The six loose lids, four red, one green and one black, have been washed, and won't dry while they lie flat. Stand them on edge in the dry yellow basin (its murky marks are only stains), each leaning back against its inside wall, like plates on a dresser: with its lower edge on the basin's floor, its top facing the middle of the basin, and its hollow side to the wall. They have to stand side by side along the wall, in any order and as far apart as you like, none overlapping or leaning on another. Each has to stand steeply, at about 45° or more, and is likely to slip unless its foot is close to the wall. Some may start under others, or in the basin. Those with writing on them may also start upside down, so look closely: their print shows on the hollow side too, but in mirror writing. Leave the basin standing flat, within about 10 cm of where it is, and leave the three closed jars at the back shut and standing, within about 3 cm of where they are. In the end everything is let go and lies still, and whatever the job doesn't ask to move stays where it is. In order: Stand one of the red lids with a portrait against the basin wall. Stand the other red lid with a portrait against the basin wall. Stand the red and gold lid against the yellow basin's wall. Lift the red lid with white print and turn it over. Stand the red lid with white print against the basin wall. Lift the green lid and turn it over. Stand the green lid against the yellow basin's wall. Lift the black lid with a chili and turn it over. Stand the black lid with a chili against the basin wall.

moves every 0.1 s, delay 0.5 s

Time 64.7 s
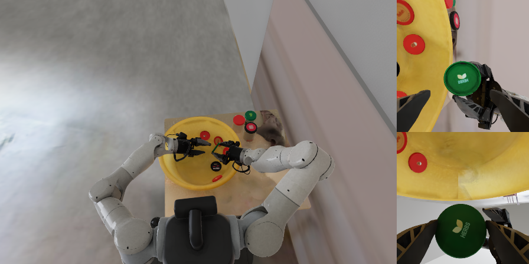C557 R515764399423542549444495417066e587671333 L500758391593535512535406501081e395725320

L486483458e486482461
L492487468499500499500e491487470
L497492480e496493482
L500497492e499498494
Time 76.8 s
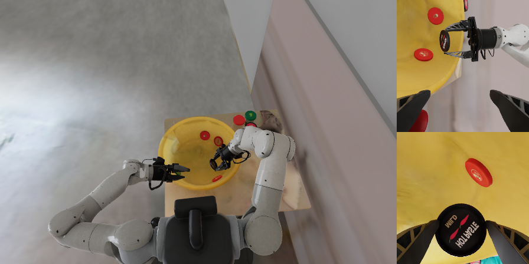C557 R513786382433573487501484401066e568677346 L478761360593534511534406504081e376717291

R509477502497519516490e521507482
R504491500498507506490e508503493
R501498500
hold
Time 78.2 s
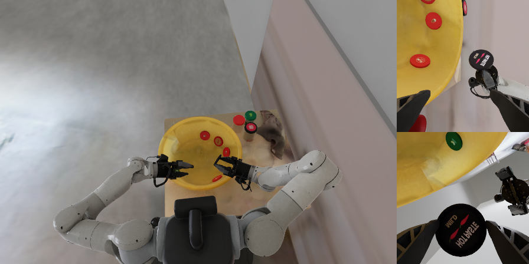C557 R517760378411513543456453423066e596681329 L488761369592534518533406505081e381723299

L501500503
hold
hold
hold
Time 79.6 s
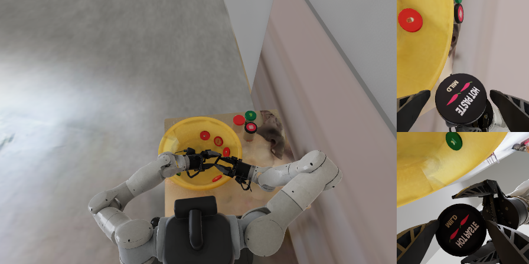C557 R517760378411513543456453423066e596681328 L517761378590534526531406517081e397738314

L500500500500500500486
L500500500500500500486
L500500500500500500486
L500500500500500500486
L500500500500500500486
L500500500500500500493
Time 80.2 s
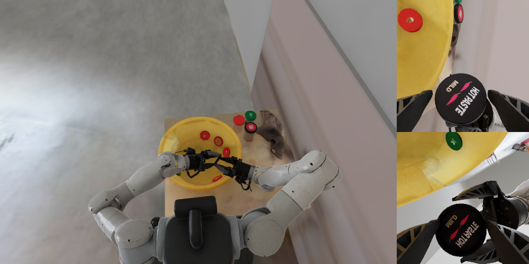C557 R517760378411513543456453423066e596681328 L517761378590534526531406517071e397738314

R500500500500500500518 L500500500500500500493
R501500500500500500518 L500500500500500500493
R501500500500500500511
Re505503495
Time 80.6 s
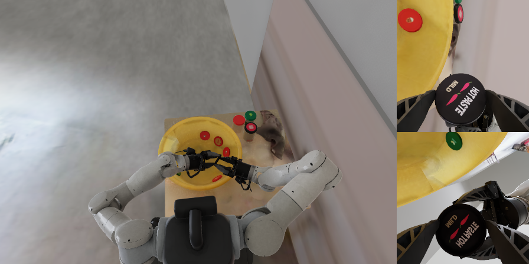C557 R517760378411513543456453423066e596681328 L517760378590534526531406517066e397738314

Re505503496
hold
hold
hold
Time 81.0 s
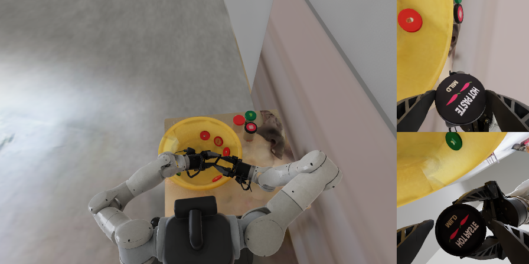C557 R517760378411513543456453423082e597681328 L517760378590534526531406517066e397738314

R502498500e500497498
R510494498501499498500e503492492
R520490496501499497500e507486484
R528485494e510482477
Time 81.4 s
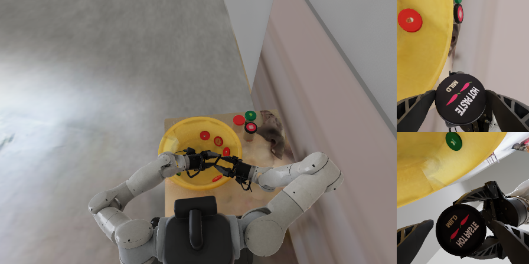C557 R517760378411513543456453424082e598681326 L517760378590534526531406517066e397738314

R531482491501501499500e512482472
R531481489e512484468
R527481488e512487468
R522483488500501502500e510492471
R515486489500501503500e508496477
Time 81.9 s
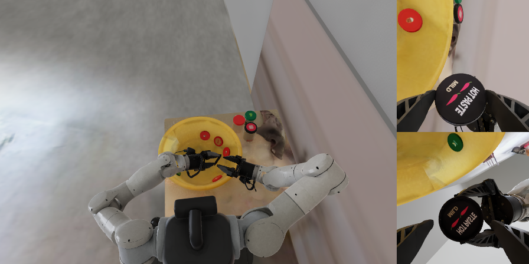C557 R524757376410515542456454423082e600677321 L517760378590534526531406517066e397738314

R508492493e505498486
R503496497e502500494
hold
hold
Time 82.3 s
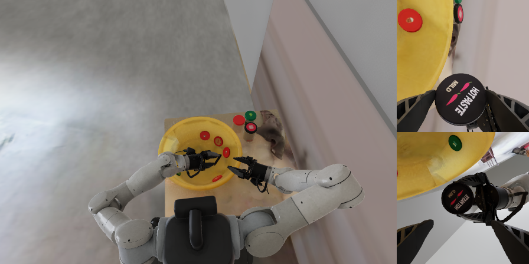C557 R535749371411515543456454423082e604672310 L517760378590534526531406517066e397738314

hold
hold
hold
hold
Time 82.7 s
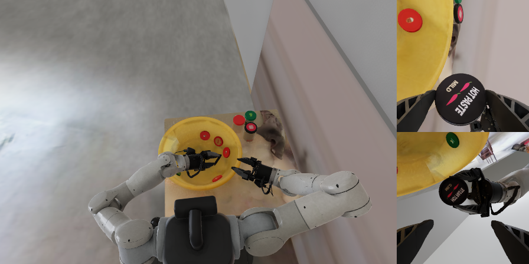C557 R537747369411514543456454423082e605671305 L517760378590534526531406517066e397739314

L501505504499499501490e503501502
L505517514496496503490e511505509
L509534525492491507490e521508517
L513548532489488511490e531510523
L516558532486487514490e540510527
L517563528484486516490e546508527
L516563520484486517490e550505525
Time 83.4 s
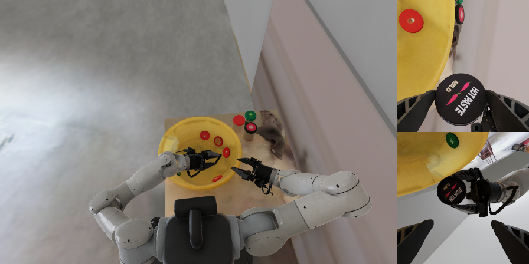C557 R537747369411514543456454423082e605671305 L518764381589537528532407520066e400740317

L515558511485487518490e550502522
L512549504486489517490e548499518
L509537499488490515490e542497513
L504526498492492512490e532496509
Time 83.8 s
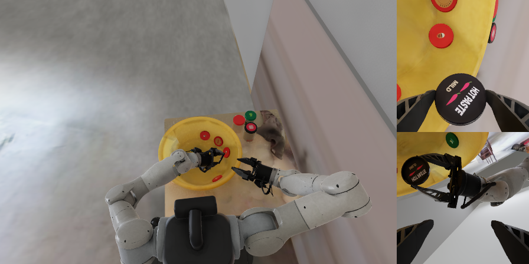C557 R537747369411514543456454423082e605671305 L526787393572560534544422544066e415743325

L503514498496495507490e519497505
L499506501498498503490e507499502
hold
hold
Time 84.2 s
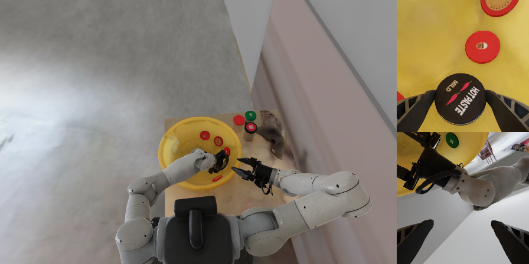C557 R537747369411514543456454423082e605671305 L532808394549582530552445566066e434744332

hold
hold
L501501500e501500500
L501506500e503502499
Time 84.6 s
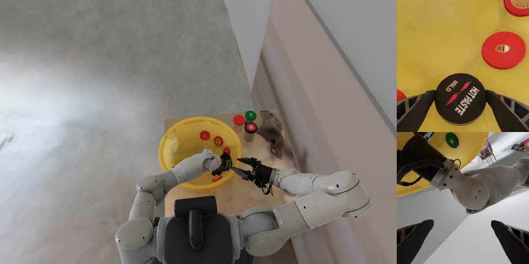C557 R537747369411514543456454423082e605671305 L533812393542586529553451570066e441743333

L501508499e503502499
L500506499e502502499
hold
hold
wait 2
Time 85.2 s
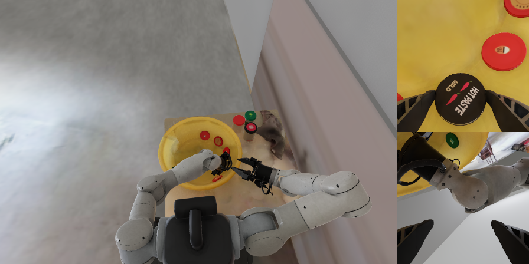C557 R537747369411514543456454423082e605671305 L533813394542586529553451570066e441744333

L501500499500500500517
L500500499500500500517
L500500500500500500512
hold
hold
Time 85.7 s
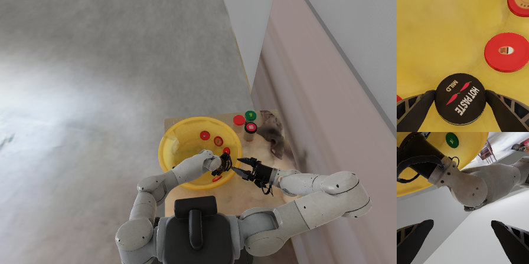C557 R537747369411514543456454423082e605671305 L533814393542586529553451570066e442744333

hold
L490491503e492498501
L465465512498499499500e470491502
L435433521497499498500e448482501
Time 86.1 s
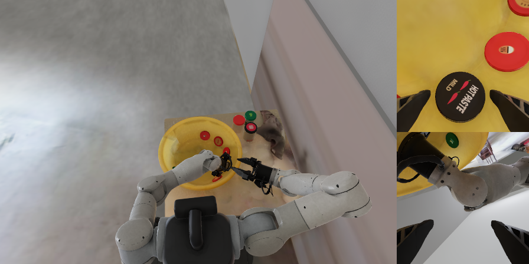C557 R537747369411514543456454423082e605671305 L533814393542586529553451570081e440744333

L421410523501499499500e438475497
L426411513504501501500e444474493
L452437504505502501500e463482493
L482473500503501500500e485493496
L498495497
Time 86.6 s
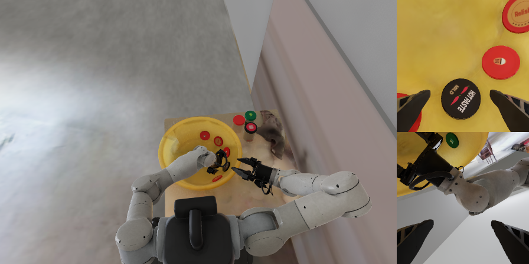C557 R537747369411514543456454423082e605671305 L517801398542587525552454572081e431740333

hold
hold
hold
hold
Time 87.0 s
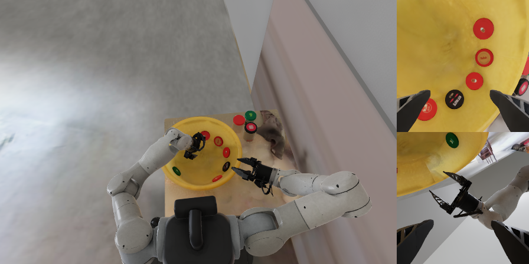C557 R537747369411514543456454423082e605671305 L496775403541586530552451570081e414733332

hold
hold
hold
hold
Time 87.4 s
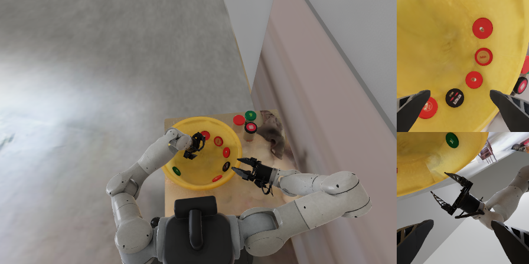C557 R537747369411514543456454423082e605671305 L496775402541586529552451570081e414733332

hold
hold
hold
hold
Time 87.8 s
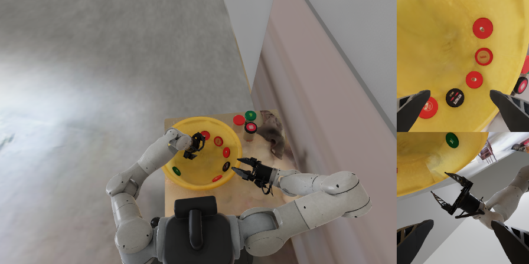C557 R537747369411514543456454423082e605671305 L496775402542586529553451570081e413733332

hold
hold
hold
hold
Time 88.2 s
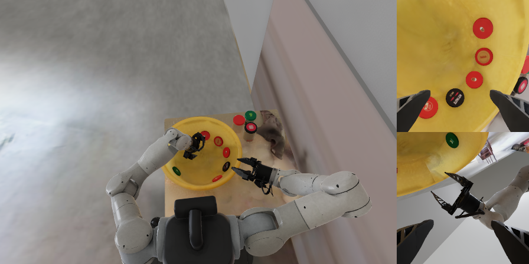C557 R537747369411514543456454423082e605671305 L496775402542586529553451570081e413733332

done
